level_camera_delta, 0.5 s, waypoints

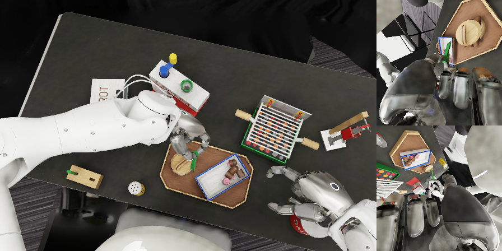R 207 761 42, -70 72 0, -1 -1 -100, 59, tips -49 -66 203, -45 -136 202, -17 -80 100, 3 -81 93, 21 -87 83. L 24 832 142, 15 78 -60, 58 43 70, 6, tips -29 95 192, -30 108 193, -12 80 100, 7 81 93, 26 87 83. Camera 972, 0 96 26, 100 0 0

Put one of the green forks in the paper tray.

R500500500500500500503t500500500i500500500m500500500 L566549453483498537499r500500500
